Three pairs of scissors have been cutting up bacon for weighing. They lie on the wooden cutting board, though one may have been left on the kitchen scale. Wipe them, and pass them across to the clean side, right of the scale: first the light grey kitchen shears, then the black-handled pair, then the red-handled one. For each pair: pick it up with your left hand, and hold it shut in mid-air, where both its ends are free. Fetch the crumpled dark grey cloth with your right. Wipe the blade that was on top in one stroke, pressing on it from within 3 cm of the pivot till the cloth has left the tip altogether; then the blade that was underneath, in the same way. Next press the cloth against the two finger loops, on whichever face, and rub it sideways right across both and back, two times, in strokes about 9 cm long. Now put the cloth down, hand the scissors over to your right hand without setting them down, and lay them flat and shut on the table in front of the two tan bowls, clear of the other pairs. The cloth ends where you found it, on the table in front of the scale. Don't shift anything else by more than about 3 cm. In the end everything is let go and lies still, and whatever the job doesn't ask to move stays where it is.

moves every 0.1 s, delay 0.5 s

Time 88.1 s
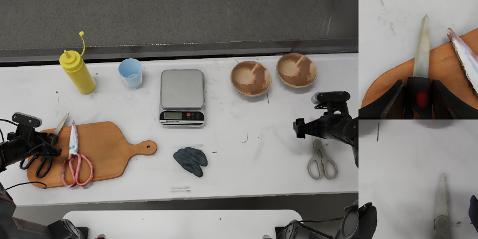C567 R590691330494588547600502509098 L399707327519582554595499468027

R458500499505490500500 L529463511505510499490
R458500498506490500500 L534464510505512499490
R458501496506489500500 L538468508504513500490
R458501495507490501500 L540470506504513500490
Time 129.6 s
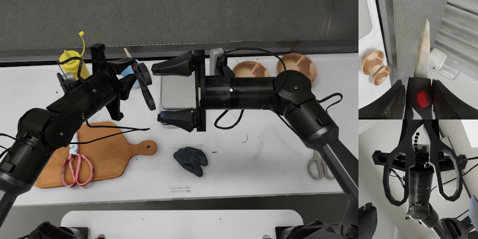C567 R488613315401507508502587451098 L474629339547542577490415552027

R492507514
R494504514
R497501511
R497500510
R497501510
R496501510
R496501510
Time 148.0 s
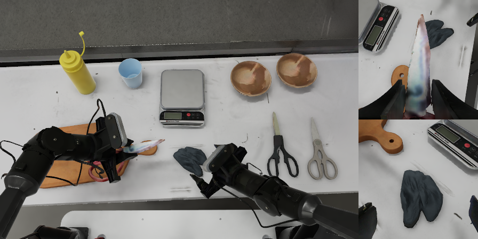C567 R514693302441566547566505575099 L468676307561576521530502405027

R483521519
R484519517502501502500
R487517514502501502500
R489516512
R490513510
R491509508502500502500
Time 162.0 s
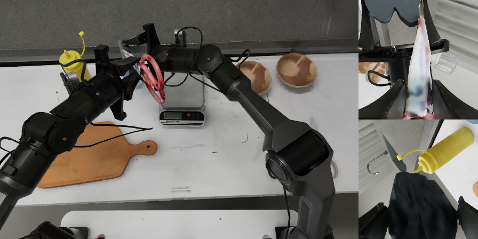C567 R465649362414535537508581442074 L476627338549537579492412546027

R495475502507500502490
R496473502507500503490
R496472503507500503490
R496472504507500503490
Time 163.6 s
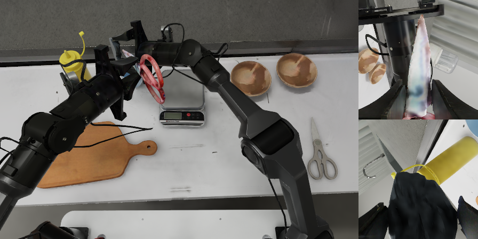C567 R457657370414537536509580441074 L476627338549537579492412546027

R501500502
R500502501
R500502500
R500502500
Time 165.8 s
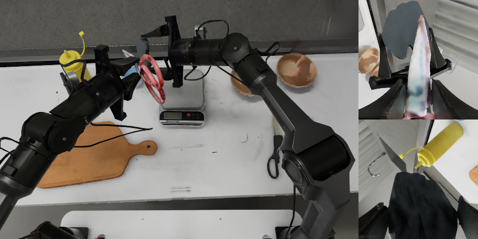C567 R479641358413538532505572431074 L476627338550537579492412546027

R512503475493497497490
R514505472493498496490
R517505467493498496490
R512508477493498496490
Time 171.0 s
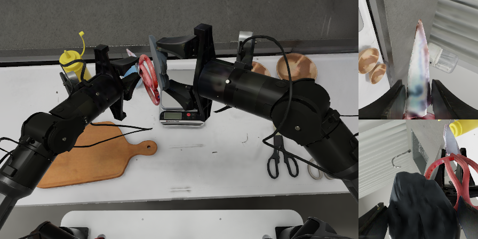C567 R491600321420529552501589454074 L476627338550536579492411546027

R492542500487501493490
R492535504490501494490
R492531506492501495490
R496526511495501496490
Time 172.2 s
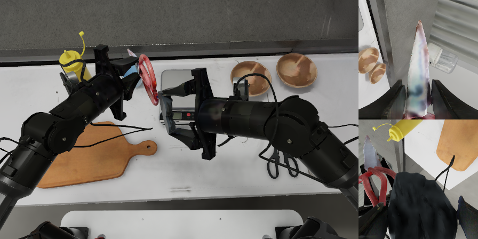C567 R493622311423552537509566426074 L476627338550536579492412546027

R495519516497502496490
R494520515497502496490
R494520515497502496490
R494519515497502496490
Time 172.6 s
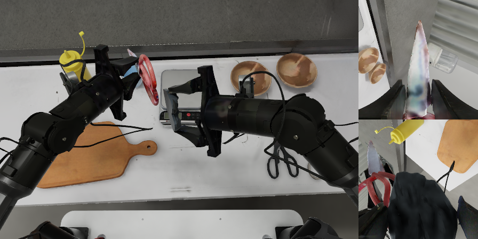C567 R496622312423552537509567426074 L476627338550536579492412546027

R495518514497502497490
R496513512498502498490
R498506508
R500501504
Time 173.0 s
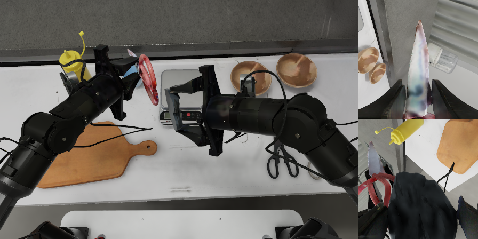C567 R496622312423552537510567426074 L476627338550536579492412546027

hold
hold
hold
hold
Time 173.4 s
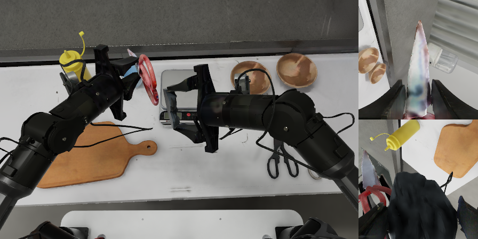C567 R495627315425555536511564424074 L476627338550536579492412546027

R506512504506497495490
R512525508511494491490
R512537508515490487490
R510540504516488486490
R507539500516488487490
R506539497516488487490
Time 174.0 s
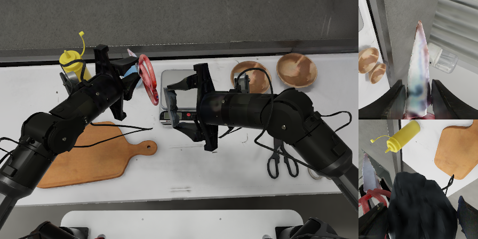C567 R495627316426556537511565424074 L476627338550536579492412546027

R503525496511491491490
R503526495511490490490
R504531493512489489490
R503526494510491490490
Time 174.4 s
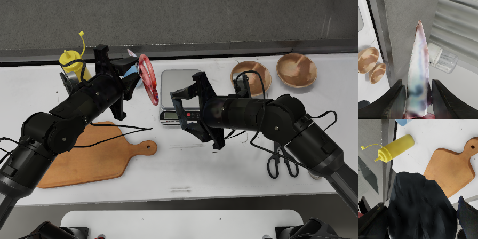C567 R499640319430561538528572436074 L476627338550536579492412546027

R504529493511489489490
R504533492513488488490
R504526493510490490490
R504527493511489489490
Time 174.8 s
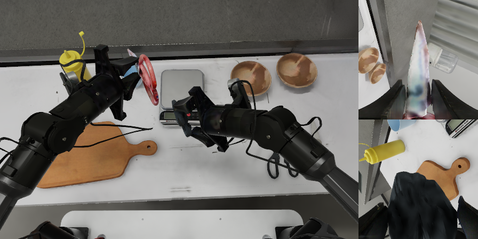C567 R500651318433564539542575448074 L476627338550536579492412546027

R505530493512488488490
R506536493515486486490
R507537492516485485490
R506535493516484485490
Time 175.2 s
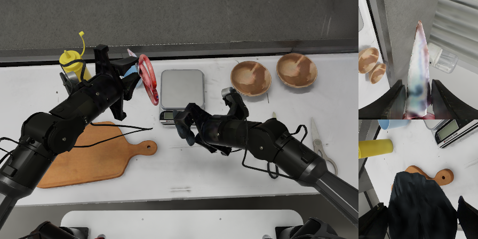C567 R501661316436567539555574462074 L476627338550536579492412546027

R506533495516484485490
R505531496516484485490
R505529496517484486490
R504526497517483486490
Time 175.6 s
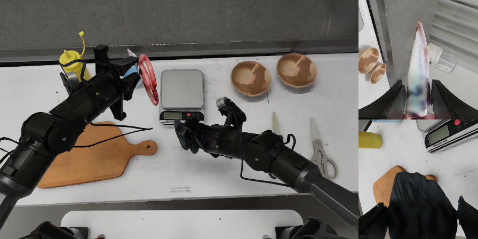C567 R503671314439569540566571478074 L476627338550536579492412546027

R504524498517483486490
R503522498517483487490
R502522498518483487490
R501520498518482487490
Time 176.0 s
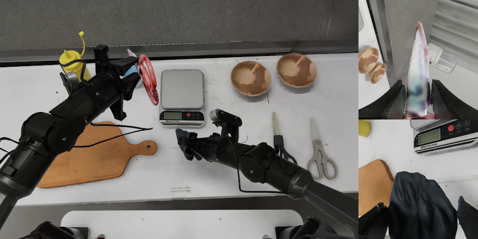C567 R505681312443570542578563501074 L476627338550536579492412546027

R500519498518482488490
R499518498518482488490
R498517498518482489490
R497518498518482489490
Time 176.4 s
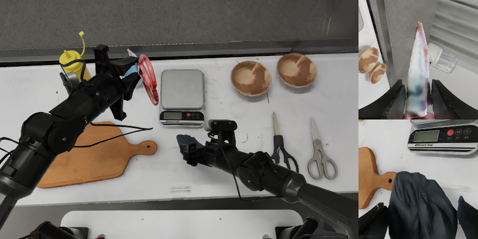C567 R506688312444570545583552521074 L476627338550536579492412546027

R496518497518481489490
R495519496517482490490
R495519495515484492490
R495517495513486494490
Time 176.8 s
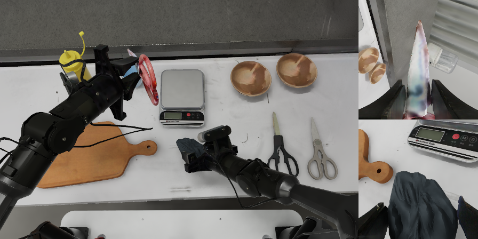C567 R507695312445568548582535546074 L476627338550536579492412546027

R496510495509489496490
R496507495506492498490
R496507495504494499490
R497509494503494499490
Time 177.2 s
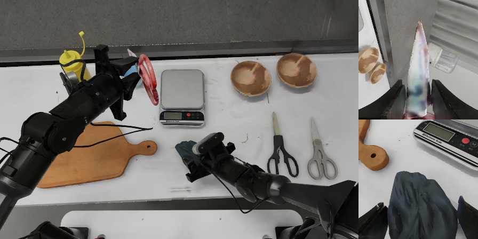C567 R507702311444566550575516564074 L476627338550536579492412546027

R497509494503494499490
R497508493503494499490
R497508494503495499490
R497505494502495499490
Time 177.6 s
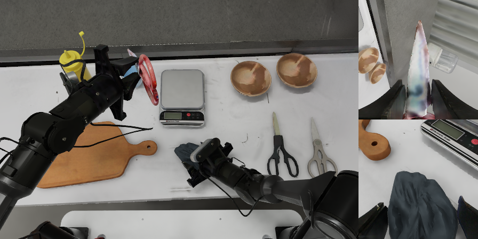C567 R507706311442564551570508571074 L476627338550536579492412546027

R497502494502496500490
R498500495501496500490
R497500495501496500490
R497500494501496500490
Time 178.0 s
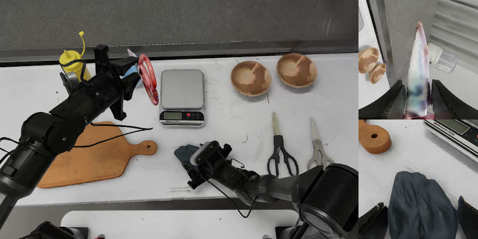C567 R507709311441563550569506573074 L476627338550536579492412546027

R498500495501497500490
R498500496
R499500497
R499500498
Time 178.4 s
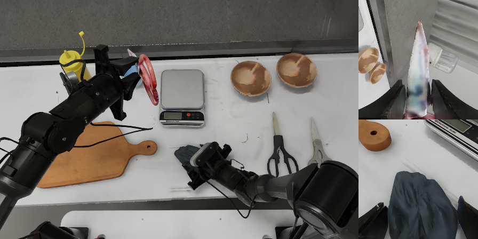C567 R507710311441563551568505573074 L476627338550536579492412546027

hold
hold
hold
hold
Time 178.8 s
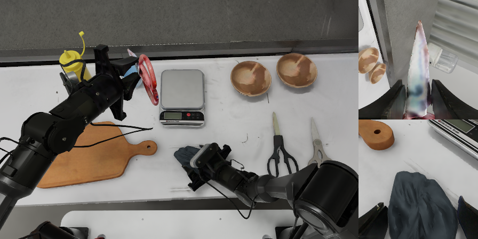C567 R506710310440563550567505575074 L476627338550536579492412546027

R500500500500500500517
R500500500500500500517
R500500500500500500514
hold
R501490500
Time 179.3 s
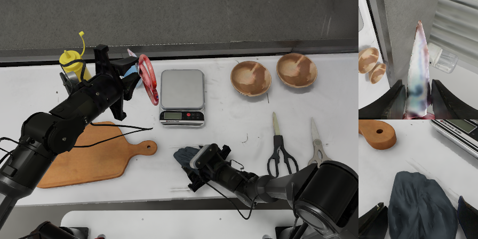C567 R506710310440563549566504575074 L476627338550536579492412546027

R501478500
R498460503495504501500
R494447507491508504500
R491446509485512506500
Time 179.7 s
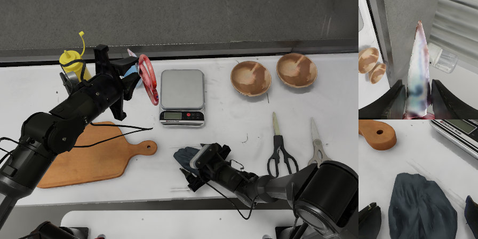C567 R506710310439562549566504575089 L476627338550536579492412546027

R490451509481514508500
R488456509478513509500
R487457510478512510500
R486457515477510511500
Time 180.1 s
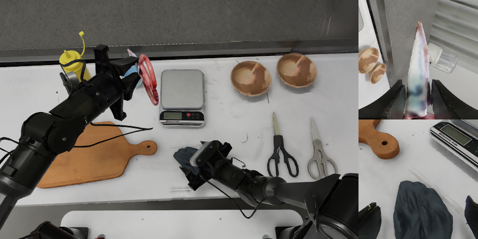C567 R506702310439563549566506575089 L476627338550536579492412546027

R485457519477509512500
R484459522477507512500
R484464524477505513500
R486469525477504514500
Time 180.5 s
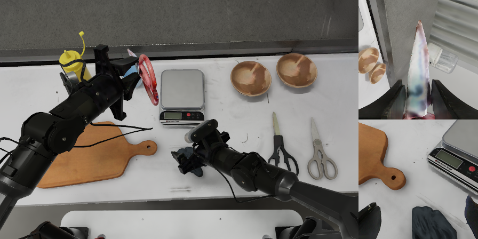C567 R501687313441566547574521564089 L476627338550536579492412546027

R487470524477503516500
R487470522478503517500
R488470519478502518500
R488470515478502519500
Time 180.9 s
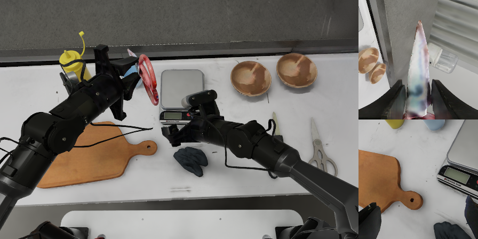C567 R495670323437567539576545546089 L476627338550536579492412546027

R489469512478501521500
R488467508479501522500
R488465505479500523500
R487462500479499523500
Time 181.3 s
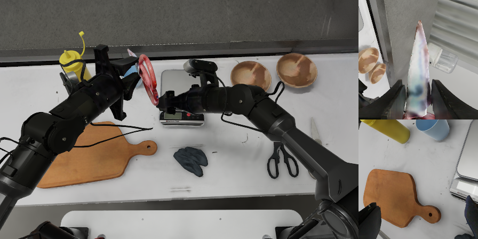C567 R492662335430565530571564529089 L476627338550536579492412546027

R487460497479498524500
R486457493479498524500
R485455491479497525500
R485452487479496525500
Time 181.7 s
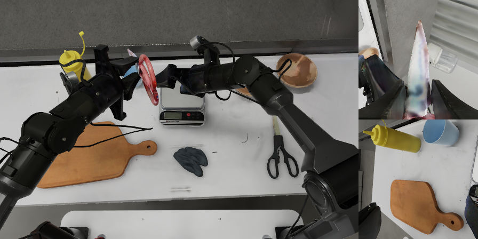C567 R490657345421557524560579510089 L476627338550536579492412546027

R485450485479494526500
R483448481479493526500
R482446479479492526500
R478445476479491526500
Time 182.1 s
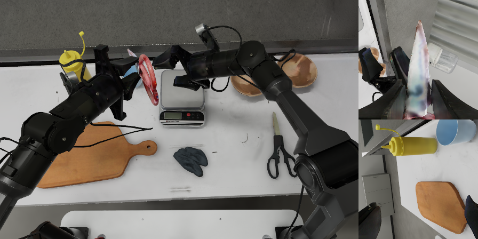C567 R488652351413546520545589490089 L476627338550536579492412546027

R474443472480490526500
R476449471485490521500
R481455470491490517500
R486459471495490514500
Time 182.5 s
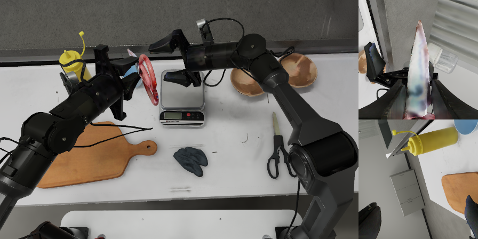C567 R484646354407532517526592470089 L476627338550536579492412546027

R489460474497491513500
R491461476497491512500
R491461476498491512500
R493461475498491512500
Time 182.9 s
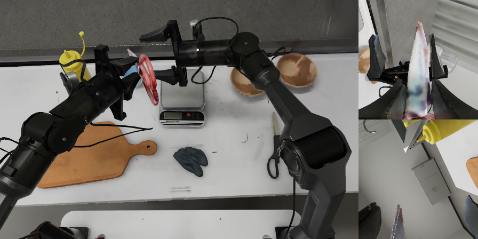C567 R477641355403520513512587452089 L476627338550536579492412546027

R496462476499491512500
R498462476499491511500
R498462476500491511500
R499462476500491511500
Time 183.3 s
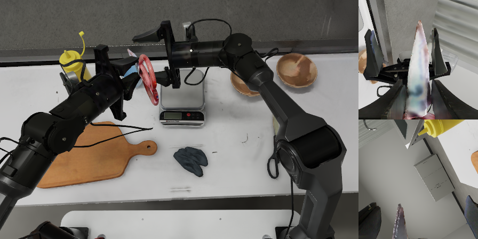C567 R474640354402518512510586450089 L476627338550536579492412546027

R499463475500491511500
R499467476500492510500
R500473479500493507500
R500483484500494504500
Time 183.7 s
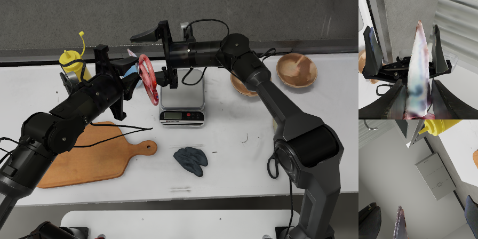C567 R473640354402518512509585449089 L476627338550536579492412546027

R500494490500496502500
R500499495
hold
R500502500
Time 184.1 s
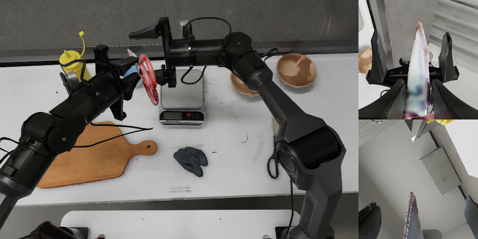C567 R472634351401511509505586448089 L476627338550536579492412546027

R500503500
R500503500
R500502500
hold
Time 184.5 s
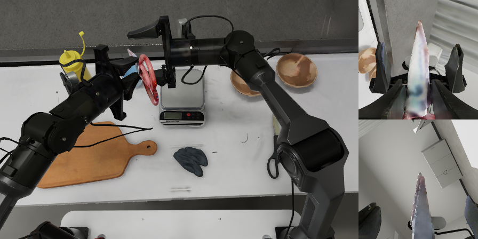C567 R472630348400508505504586449089 L476627338550536579492412546027

hold
hold
R500500501500500500460
R500500501500500500460
R500500500500500500460
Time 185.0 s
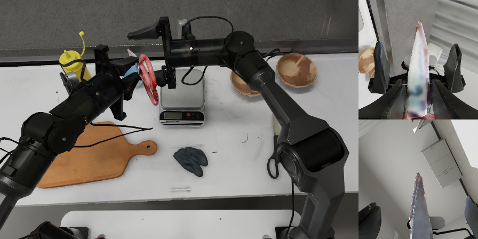C567 R472631348400508505504586449089 L476627338550536579492412546027

R500500500500500500460
R500500500500500500460
R500500500500500500474
R500501500500499500478
R500501500500499500478
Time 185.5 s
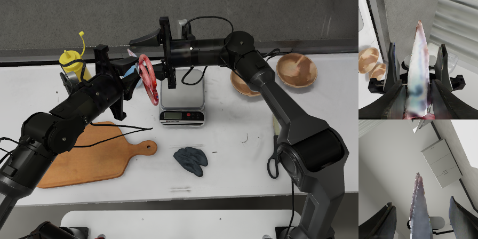C567 R472631348400508505504586449049 L476627338550536579492412546027

R499500500500499500479
hold
hold
hold
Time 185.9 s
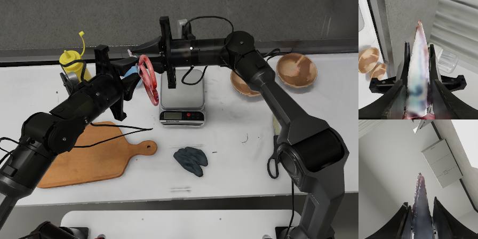C567 R472630348400508505504586449022 L476627338550537579492412546027

hold
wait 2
L500501499500500500533
R500499500 L501502499499500501533
L501502499499500501526
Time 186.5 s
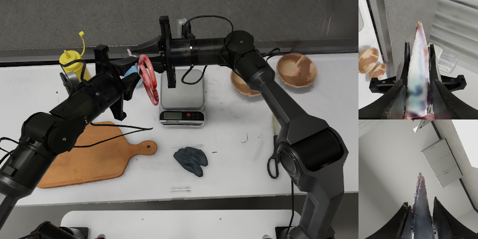C567 R472630348400508505504586449022 L476627338550536579492412546027

L500502499499500501506
R505507497501501496490 L492497487
R509515493503500491490 L485493476
R510519491504499489490 L482491470
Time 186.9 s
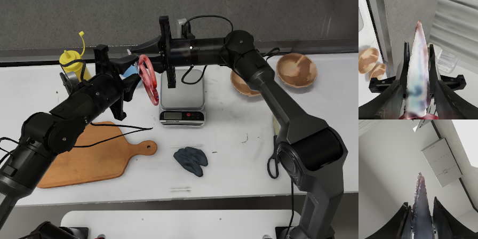C567 R472630348400508504505586449022 L476627338549536579491412546043

R513524486506499485490 L478492467
R515529482506499482490 L477495466497500502500
R519534481507500479490 L484501477497500502500
R521537483508500478490 L492507488496501501500
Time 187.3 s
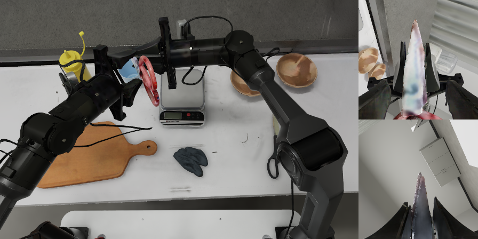C567 R473632347401510503507586449022 L476625336550536579491411546058

R516526491506501485490 L498511497496501501500
R518527495506502485490 L500513499496500502500
R522531496506503483490 L500512499496500502500
R518526498506503486490 L499511500496500501500
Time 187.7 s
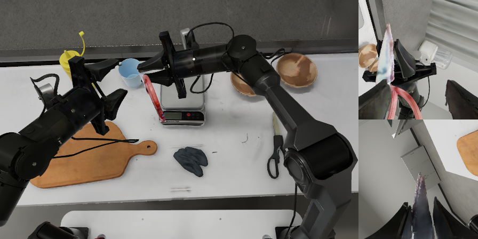C567 R476640342404527501524586454022 L469618326550534580491410543058

R522528500506504484490 L500509499497501501500
R526532501507504483490 L501506500
R523528502506504485490 L500503500
R526530503507504484490
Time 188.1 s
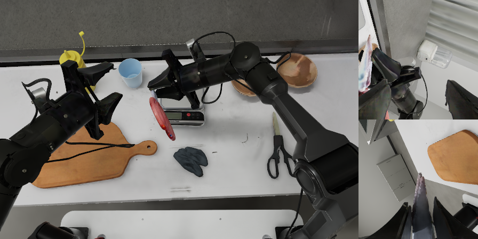C567 R482648335411545500541582461022 L467618324550534580491411544058

R530532505508504483490
R528530506507504484490
R531531507508503483490
R535532508509504482490
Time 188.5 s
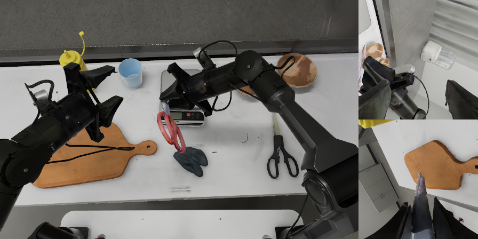C567 R489656332419559503554576465022 L468620324550537579492412546059

R532529508508504484490
R535529510509504483490
R538531511509503481490
R536528512509503483490
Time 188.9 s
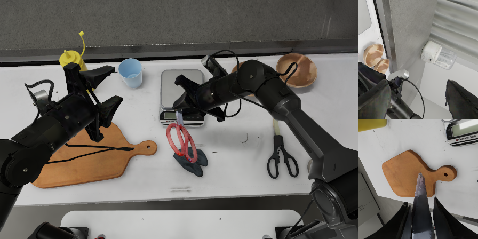C567 R497663330429571506566569469022 L467620324550537578492412546059

R539529514510503482490
R542530515511503481490
R538526516511503482490
R541526516511502481490
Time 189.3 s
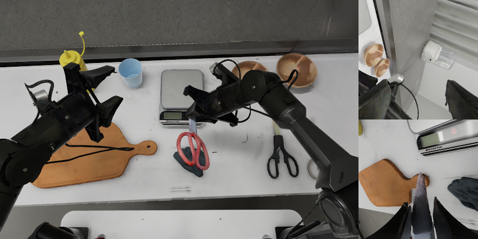C567 R506670328441580511576559472022 L467620324550537578492412546059

R544527517512501480490
R539524517512500483490
R541524519513499481490
R543524520514498480490
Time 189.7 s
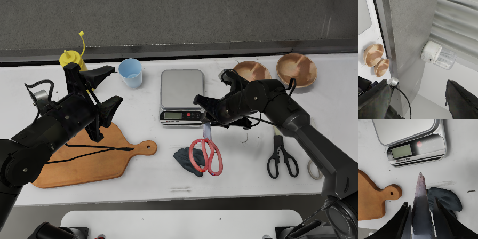C567 R516677328456588516585547475022 L467620324550537578492412546059

R536520519513498482490
R537522520514496481490
R538524522516494480490
R535533523518490479490
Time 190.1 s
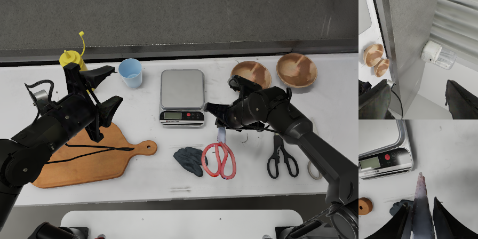C567 R526683328470593522591535477022 L467620324550537578492412546059

R527535523518487481490
R517529520515487486490
R506528516510487491490
R499526512507488494490
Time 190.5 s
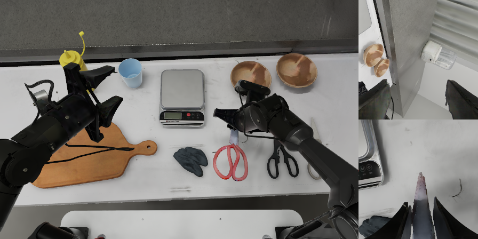C567 R537690329486595529595521479022 L467620324550537578492412546059

R496526509505489495490
R496523507504489496490
R496520506504489496490
R495518505503489497490
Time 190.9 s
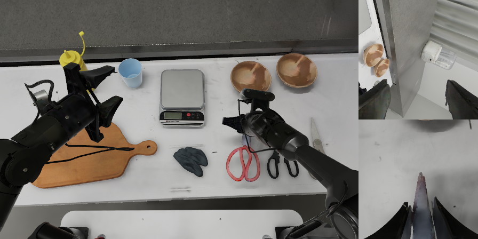C567 R546698332499591541599508486022 L467620324550537578492412546059

R495517504502490497490
R495517503501490497490
R495518503501490497490
R495517502501490498490
